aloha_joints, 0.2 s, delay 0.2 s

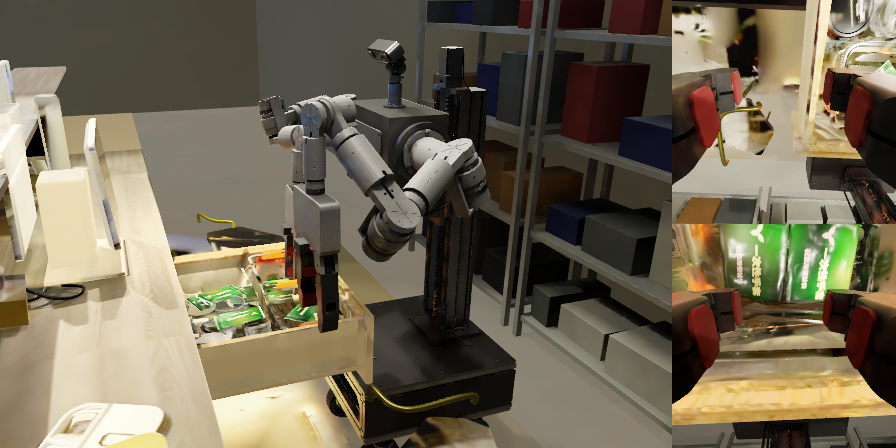R joints -8 112 12 -77 -104 -103 -79, 386 -8 -127, 6 0 -100, -8 -100 -1, 106. L joints -156 -58 130 -109 -78 130 -66, 456 441 6, 0 1 -100, 0 -100 -1, 106. Torso joints 380. Base. Camera 827 1628 676, -31 -89 -34, -94 33 0
[-2.715, -1.010, 2.276, -1.901, -1.367, 2.272, -1.154, 1.00, -0.134, 1.957, 0.204, -1.346, -1.819, -1.789, -1.386, 1.00, 0.380, 0.000, 0.000, 0.000]

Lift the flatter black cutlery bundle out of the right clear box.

[-2.728, -0.993, 2.297, -1.900, -1.378, 2.250, -1.151, 1.00, -0.132, 1.976, 0.217, -1.253, -1.834, -1.793, -1.286, 1.00, 0.380, 0.000, 0.000, 0.000]
